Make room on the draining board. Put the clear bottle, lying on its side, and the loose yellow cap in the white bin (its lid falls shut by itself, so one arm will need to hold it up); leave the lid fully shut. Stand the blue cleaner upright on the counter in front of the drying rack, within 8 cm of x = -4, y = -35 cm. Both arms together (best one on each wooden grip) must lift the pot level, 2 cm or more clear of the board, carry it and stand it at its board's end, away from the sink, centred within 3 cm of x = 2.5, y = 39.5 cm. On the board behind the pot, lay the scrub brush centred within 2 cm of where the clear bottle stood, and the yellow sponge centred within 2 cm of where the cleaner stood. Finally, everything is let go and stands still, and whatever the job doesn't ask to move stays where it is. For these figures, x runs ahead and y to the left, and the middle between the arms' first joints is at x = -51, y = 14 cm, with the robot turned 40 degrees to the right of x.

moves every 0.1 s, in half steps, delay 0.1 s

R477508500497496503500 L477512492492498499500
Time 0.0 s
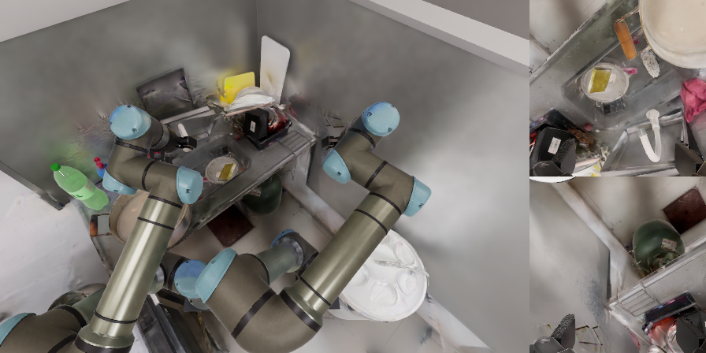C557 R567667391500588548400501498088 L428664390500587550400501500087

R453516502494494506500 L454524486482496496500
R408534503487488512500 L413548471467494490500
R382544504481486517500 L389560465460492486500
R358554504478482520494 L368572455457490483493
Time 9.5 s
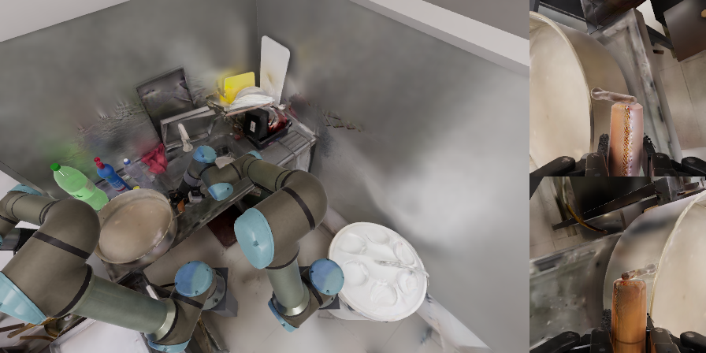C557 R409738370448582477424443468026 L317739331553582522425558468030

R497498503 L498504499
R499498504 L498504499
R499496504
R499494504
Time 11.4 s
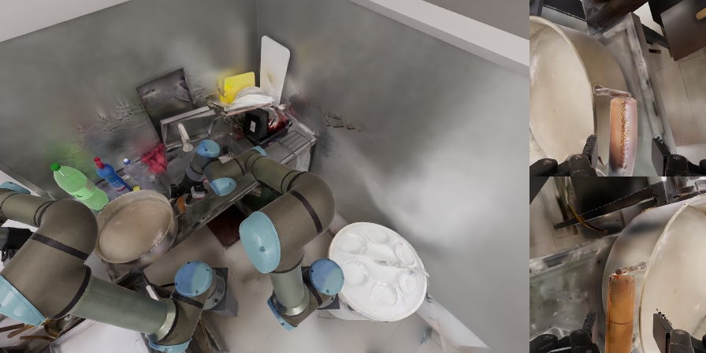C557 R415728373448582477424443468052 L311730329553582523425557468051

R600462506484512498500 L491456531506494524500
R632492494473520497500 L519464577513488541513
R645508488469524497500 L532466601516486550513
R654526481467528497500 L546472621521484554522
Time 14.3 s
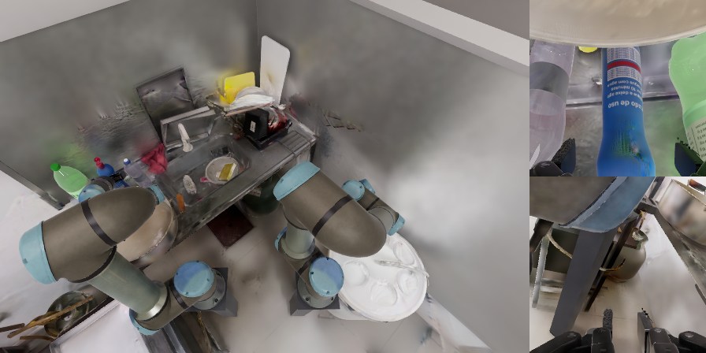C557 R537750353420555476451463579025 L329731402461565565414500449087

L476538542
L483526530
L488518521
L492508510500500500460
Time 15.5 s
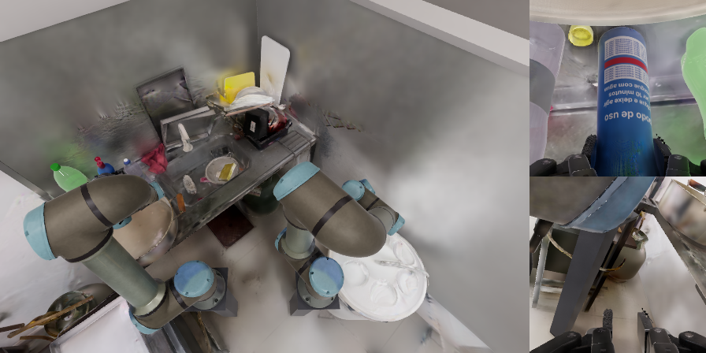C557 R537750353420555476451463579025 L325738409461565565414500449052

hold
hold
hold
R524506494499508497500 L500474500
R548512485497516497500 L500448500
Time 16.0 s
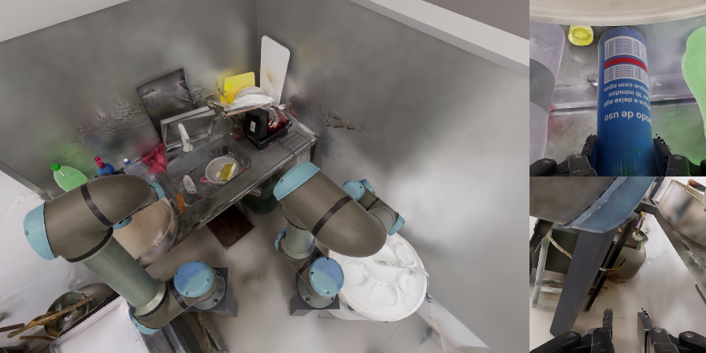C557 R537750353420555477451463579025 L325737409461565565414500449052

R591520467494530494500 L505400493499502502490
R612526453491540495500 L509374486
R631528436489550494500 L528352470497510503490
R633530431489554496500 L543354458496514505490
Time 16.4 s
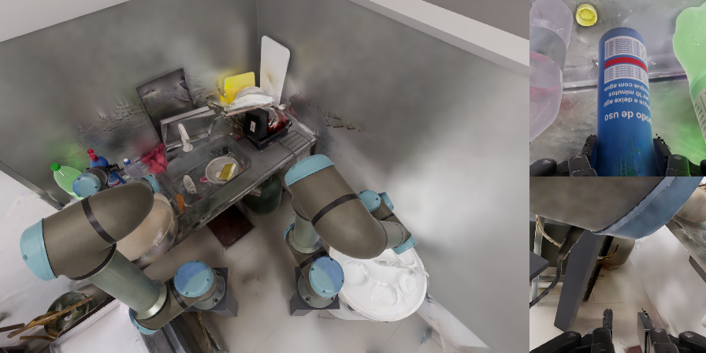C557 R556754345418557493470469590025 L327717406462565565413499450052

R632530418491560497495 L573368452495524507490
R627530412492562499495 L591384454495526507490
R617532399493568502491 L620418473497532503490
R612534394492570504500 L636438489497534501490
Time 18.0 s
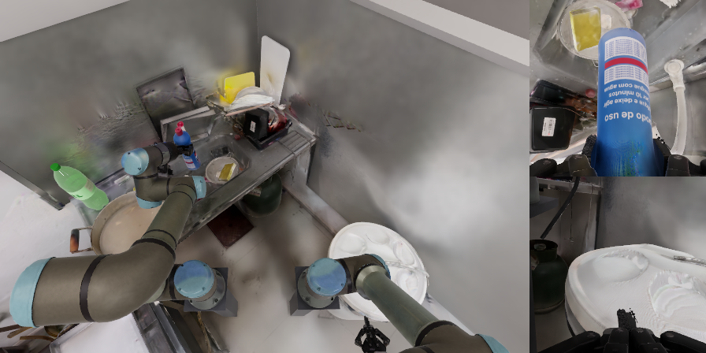C557 R602789265515534593599489488001 L425702424522563574404501527052

R501560443520554516500 L647532557499528502490
R504556465517542512500 L647530557499528502490
R508544496509520505500 L647532557499526502490
R510536512503510503500 L647532557499526502490
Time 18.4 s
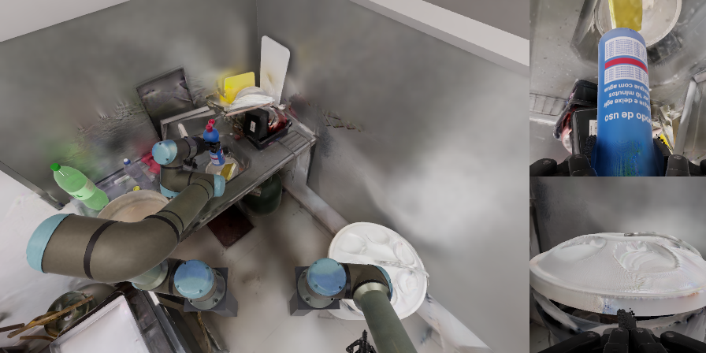C557 R603799257539526588591500459001 L452708435534564568410501544052

R507520515 L649532558501524503490
R506510508 L648534555502524501490
L646536554500524500490
L646540554500522500490
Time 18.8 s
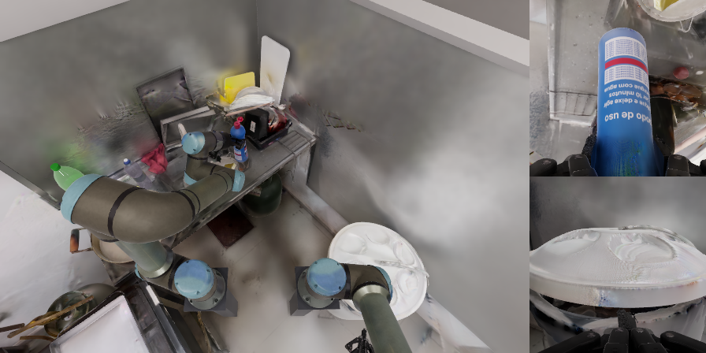C557 R604802259539526588591500459001 L479714445544565562418500558052

L644546556500522500490
L642554555501520498490
L614562545501516498490
L590566532501512498490
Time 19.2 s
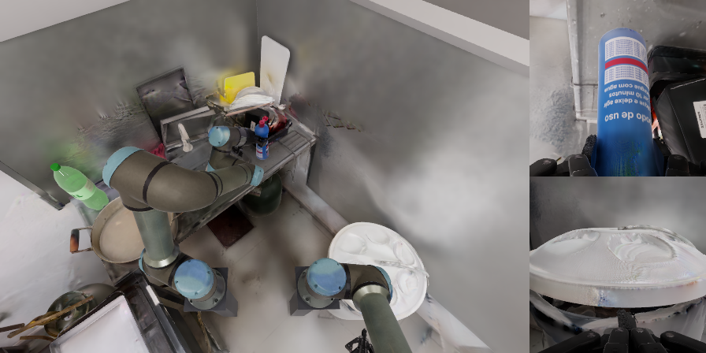C557 R604802259539526588591500459001 L504724455552564556426500568052

L547564517500506500490
L523556508
L504542501
L500534500
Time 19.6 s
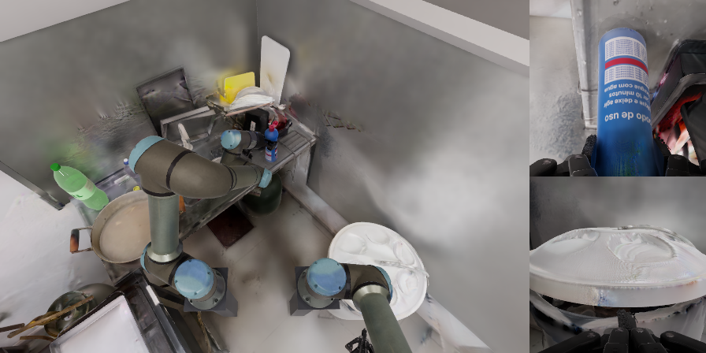C557 R604802259539526588591500459001 L510735457553564555428501569052

L502516501
L500508500
hold
hold
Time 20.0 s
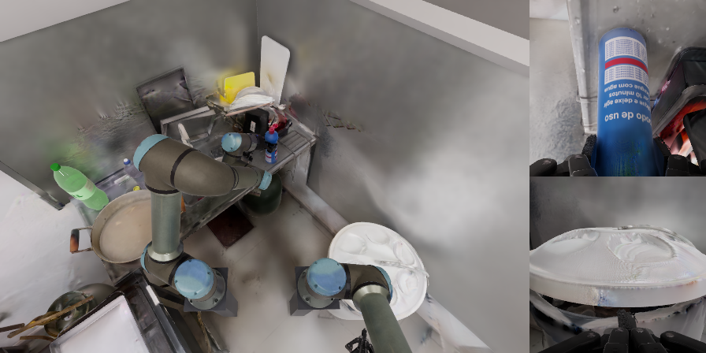C557 R604802259539526588591500459001 L510737457553564555428500569052

R503520510513500494500 L500500500502500501535
R508540518526500488500 L500500500502500501535
R516554538533500486500 L500500500500500500535
R523552549528500487500 L501502498500500500529
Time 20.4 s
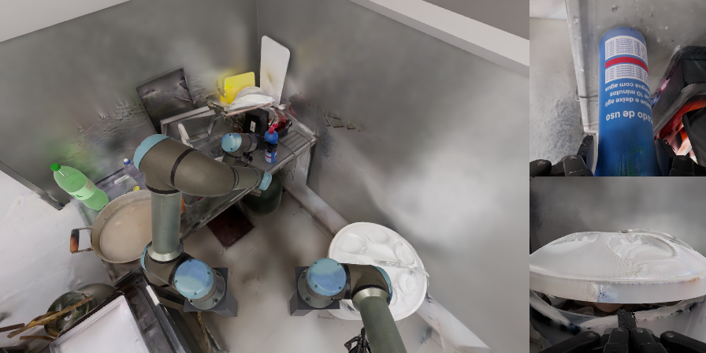C557 R605808262540513591591500459001 L510736457553564555428500569071

R524536557517500493500 L488486485500500500516
R525518556508500496500 L475470476
R520502545 L451442453
R516500538 L435426438
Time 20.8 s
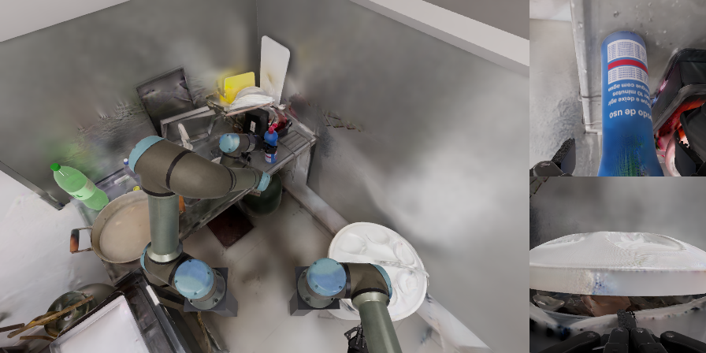C557 R610813272541505591591500459001 L506732453553564555428500569087

R509490522 L405424428498490499500
R507480515 L387436430496482499500
R506466513 L367456438494472498500
R507458517500502500500 L361468444496468499500
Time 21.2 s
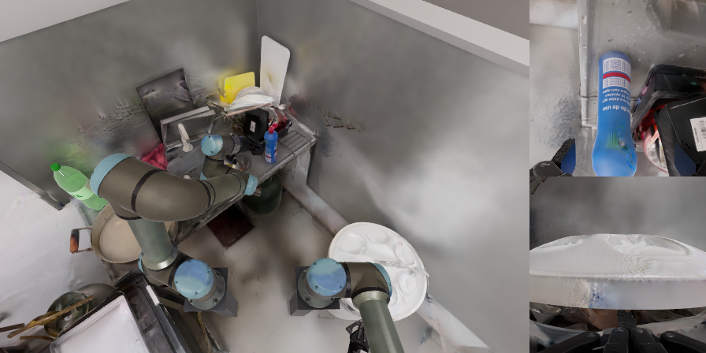C557 R611810275541505591591500459001 L487720440548565559422502563087

R509450522 L353480447496462501500
R513446524500504500500 L352484449496462501500
R517436519 L352486449494460498500
R516428514500504500500 L352490449496460499500
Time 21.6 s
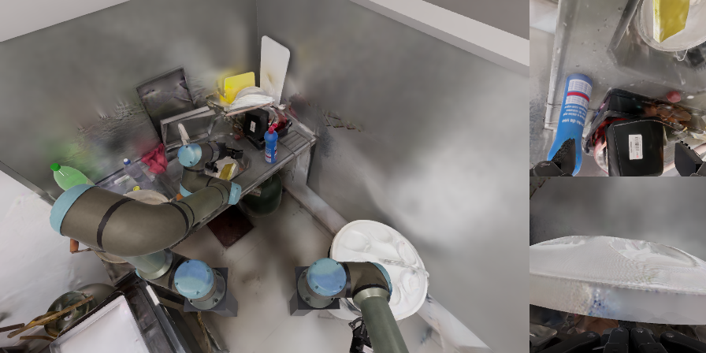C557 R613800279542505590591500457001 L460717430533567567409503542087

R521416507500504500500 L352492449496458499500
R523408506 L350494450497456501500
R531404503500504500500 L350496450498456499500
R535404502500506500500 L350496450497454501500
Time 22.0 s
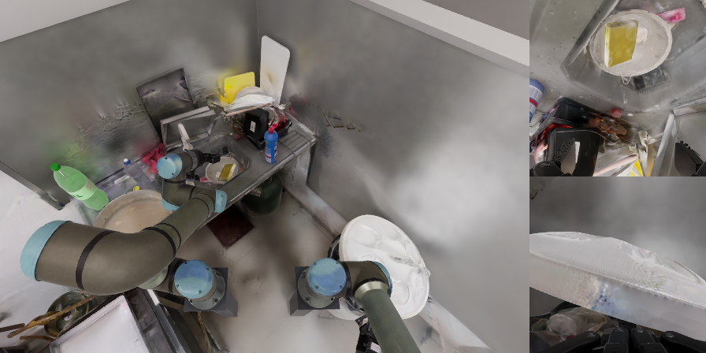C557 R618784280544505590590500456001 L433716421514568572401504516087

R543406498500506500500 L350500450497454501500
R547408498500506500500 L352500451497454501500
R552416497 L350504450497454501500
R554420498500504500500 L350504450497452501500
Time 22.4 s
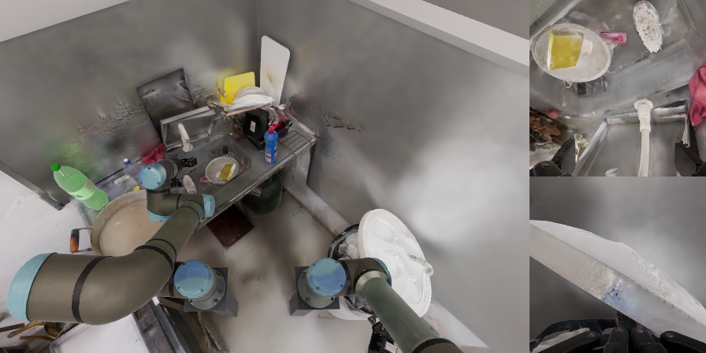C557 R626768280548505588588500452001 L406716412493569572401504487087

R546440497 L350506450499452504500
R536456496 L350506450499452504500
R518480498 L352512456499454504500
R507490498 L353514460499454502500
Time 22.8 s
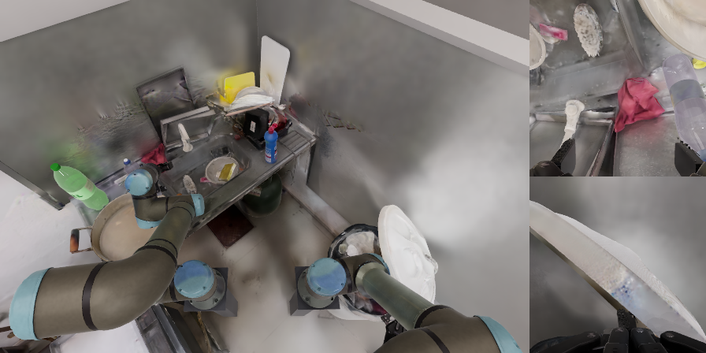C557 R633759279548505587587500452001 L378717403470570565410501457087

L379526482499464502500
L404532500499474502500
L445534516499488502500
L467530520
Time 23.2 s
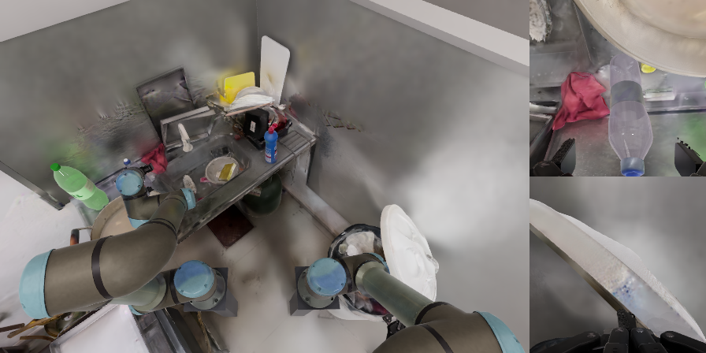C557 R633759279548505587587500451001 L359723402458569558419500441087

L488516515
L494506506
hold
hold
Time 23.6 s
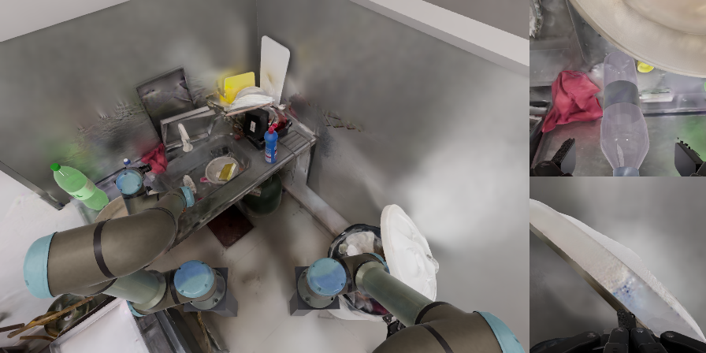C557 R633759279548505587587500451001 L358725404458569558419500441087

hold
L490514516
L481530529
L471548545
L468556548
L469556546
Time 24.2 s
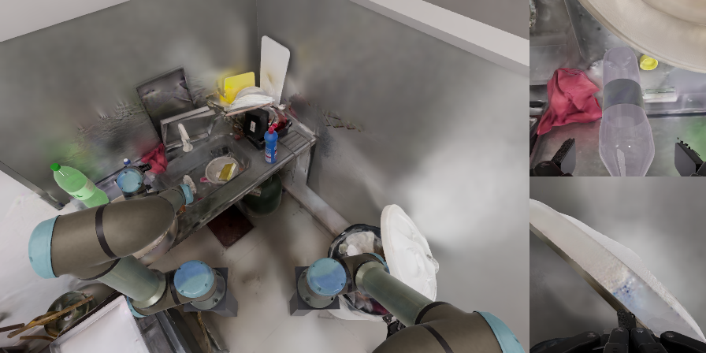C557 R633759279548505587587500451001 L354732411458569558419500441087

L471550540
L479534529
L484526520
L492514510500500500460
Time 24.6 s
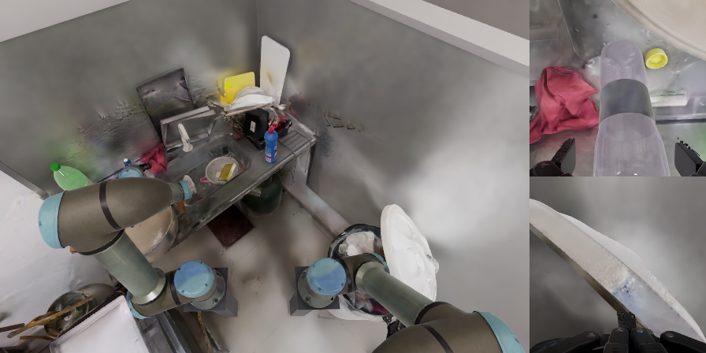C557 R633759279548505587587500451001 L349739417458569558419500441087

L494508506500500500460
L499502502500500500460
L500502500500500500460
L501504498500500500460
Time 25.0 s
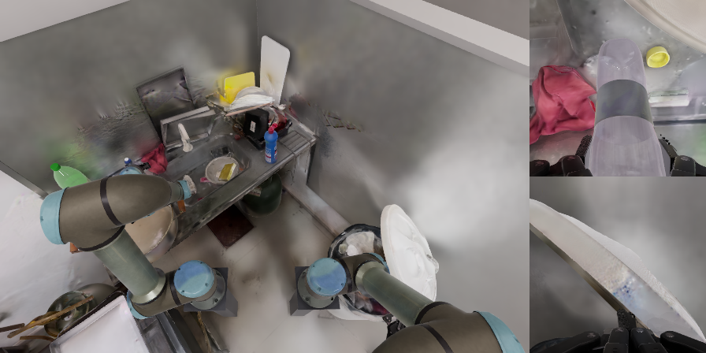C557 R633759279548505587587500451001 L349740418457569558419500441060

L501504498498500499460
L500502500498500499460
hold
hold
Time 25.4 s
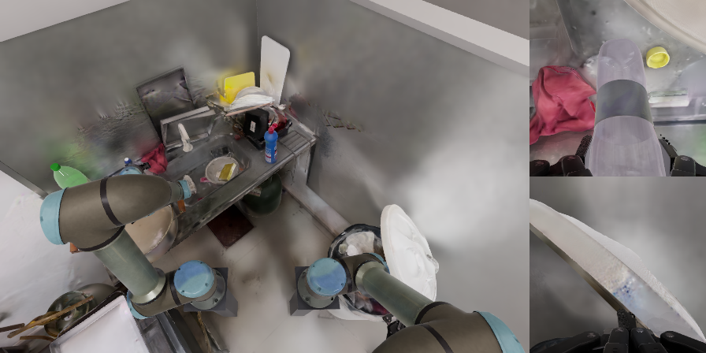C557 R633759279548505587587500451001 L349740418458569558419500441060

hold
L501478498
L501452498
L516430497499500496490
L529428496498502493490
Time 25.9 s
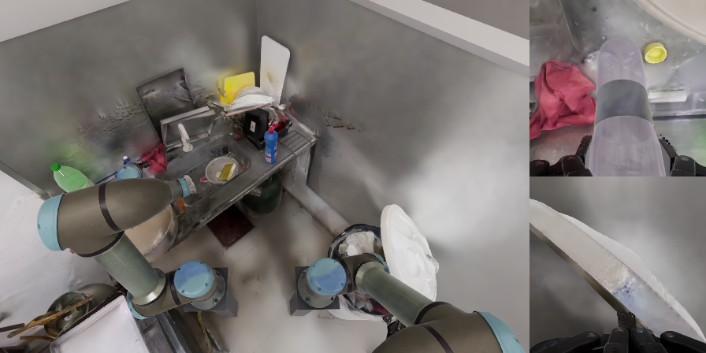C557 R633759279548505587587500451001 L349733417458570557419500441060

L577442487493504485490
L611458480488506481490
L647482474483508475490
L655496471482510472490
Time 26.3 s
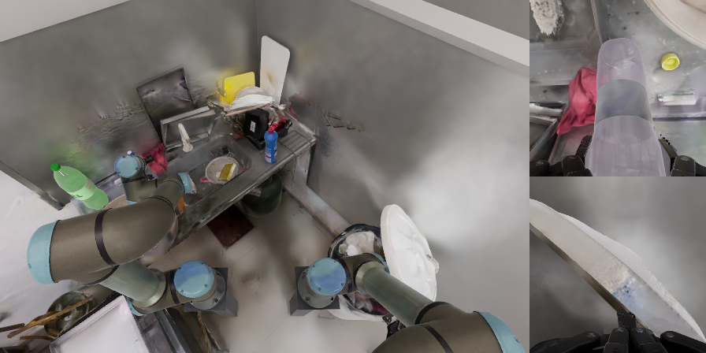C557 R633759279548505587587500451001 L367725414468578554418505444060

L662510469479510471490
L660516468479510471490
L660522468477508475490
L659524466479508475490
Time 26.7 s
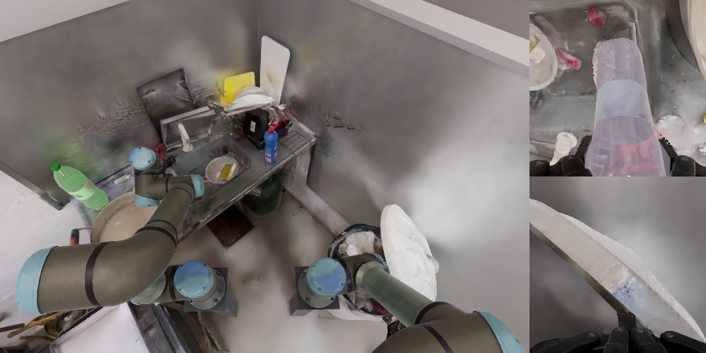C557 R633759279548505587587500451001 L396728408487589543416513448060

L661526466478508479490
L658530467476510479490
L658532467475510480490
L657532465475510480490
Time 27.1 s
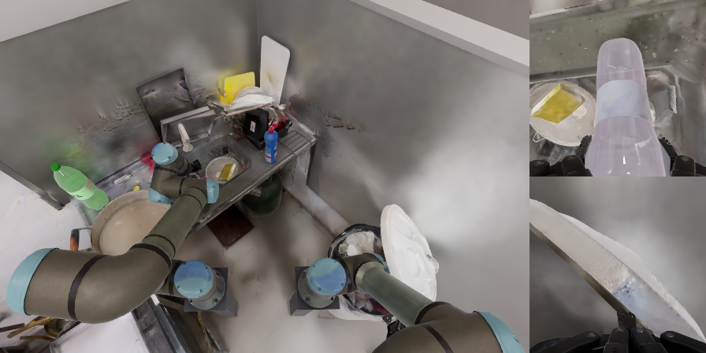C557 R633759279548505587587500451001 L426733402501596529415517450060

L657532465476510483490
L656536462476510485490
L653538464475510487490
L655538464474508489490
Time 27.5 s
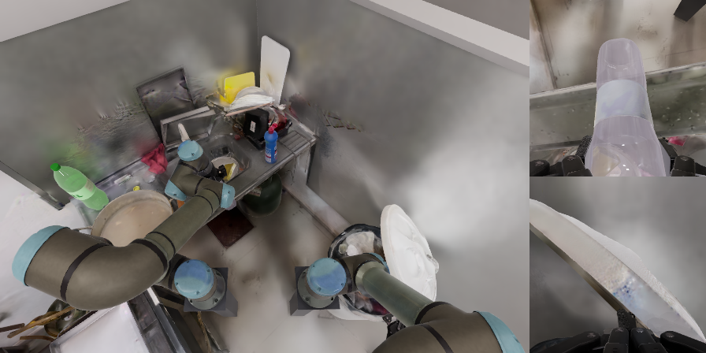C557 R633759279548505587587500451001 L454740395513598514414518453060

L655538464474508491490
L654538462476508491490
L653540459477508492490
L653540459477508492490
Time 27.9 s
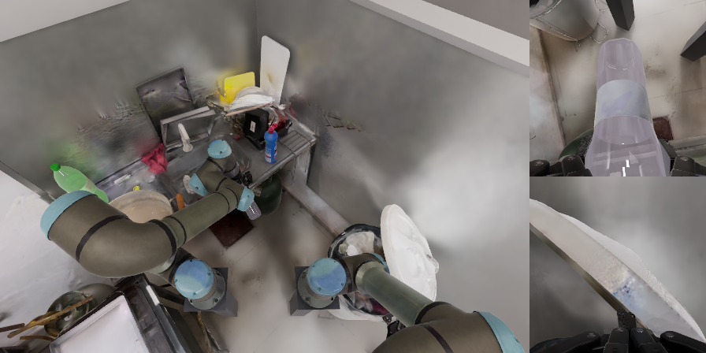C557 R633759279548505587587500451001 L482747388519598497412516455060

L655540460477508492490
L653540459477506494490
L653544459479506494490
L650544460479506494490
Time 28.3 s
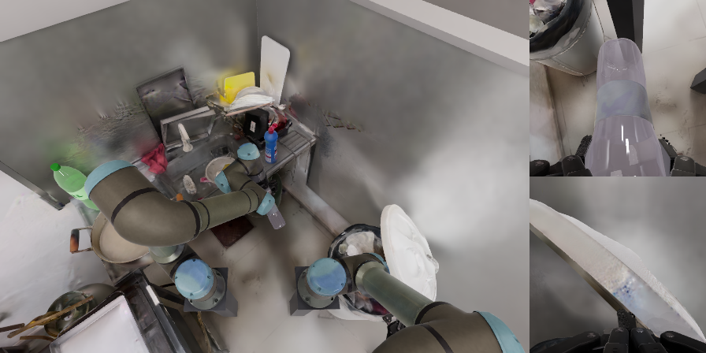C557 R633759279548505587587500451001 L510754381522596482411513456060

L650546460480506495490
L650548460478504496490
L652552461478504496490
L651552465478504496490
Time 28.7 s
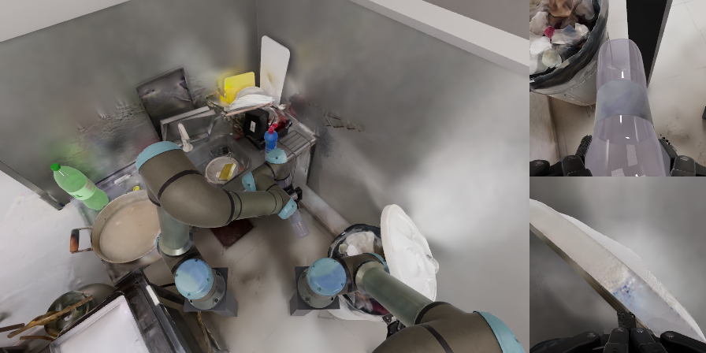C557 R633759279548505587587500451001 L538763374524592469410509458060

L649554464479504494490
L648556466478504496490
L646562465478504496490
L646564467478504496490
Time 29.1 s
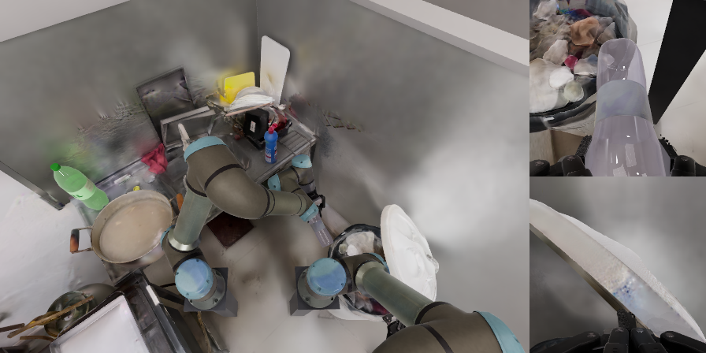C557 R633759279548505587587500451001 L566773368526586456409506459060

L642570466478502496490
L640574465478502496490
L634582459480500497490
L629586455482500498490
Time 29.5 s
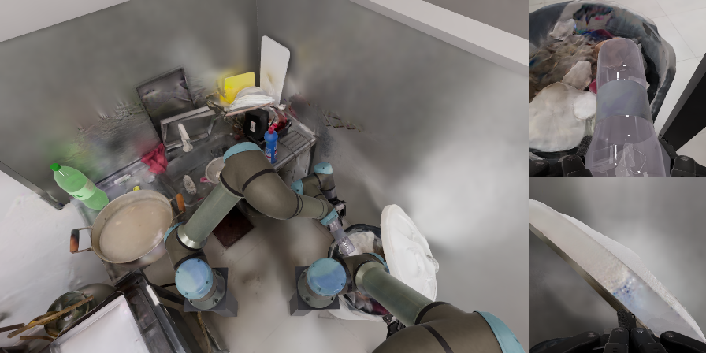C557 R633759279548505587587500451001 L591787361527578444409503460060

L621596448486500497490
L614602443488502498490
L594600440492502499490
L580594444494500500490
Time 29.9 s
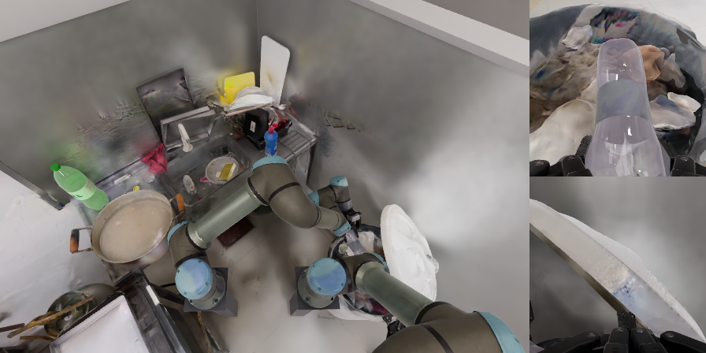C557 R633759279548505587587500451001 L612805352528573438408501460060

L559582449
L549574452
L536560458
L531554462
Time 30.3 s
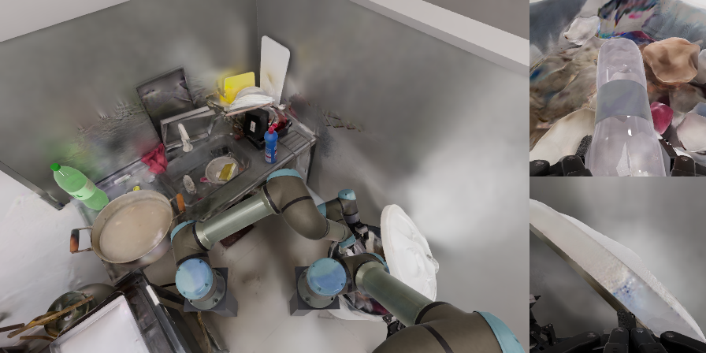C557 R633759279548505587587500451001 L622818343528572437409501460060

L522540474
L516532480
L508516490
L502508494
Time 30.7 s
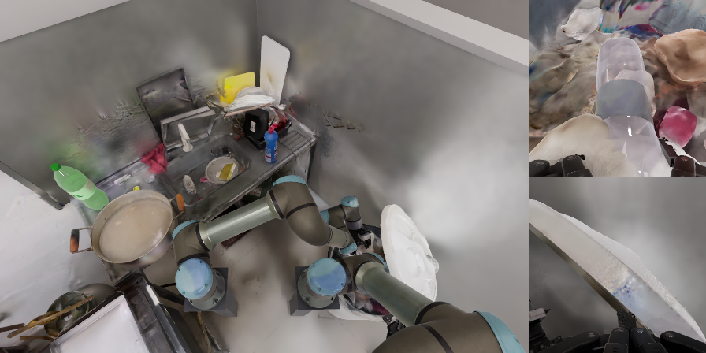C557 R633759279548505587587500451001 L625824339529572437409501459060

L501504498
L501504498
L499504497
L499504497
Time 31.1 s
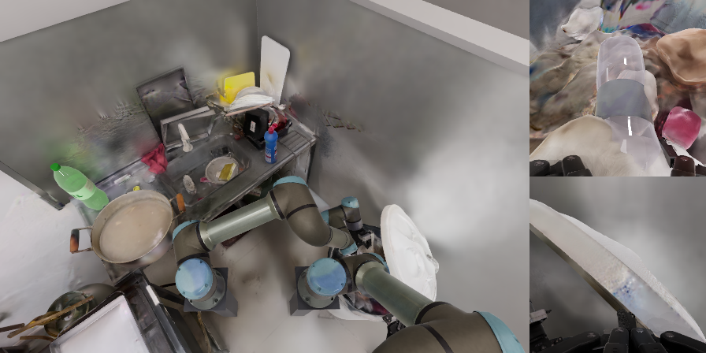C557 R633759279548505587587500451001 L626824339529572437409501459060

L499504497
L499502497
L496504499
L496504499
L496502499499500502527
L496502499499500502527
L485484512499500502527
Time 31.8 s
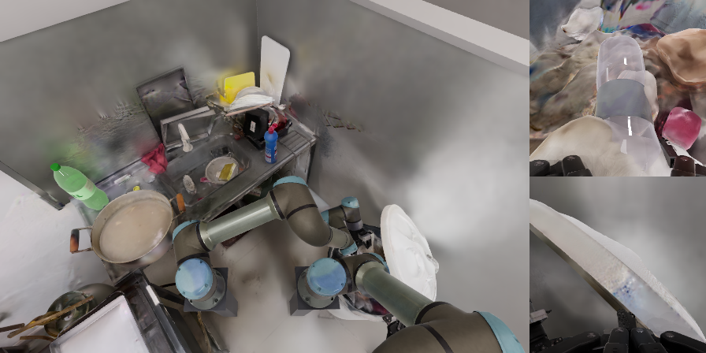C557 R633759279548505587587500451001 L625824339528572437409500459065

L479464524500500500522
L459426549501500498509
L448402562
L423392572502500501500
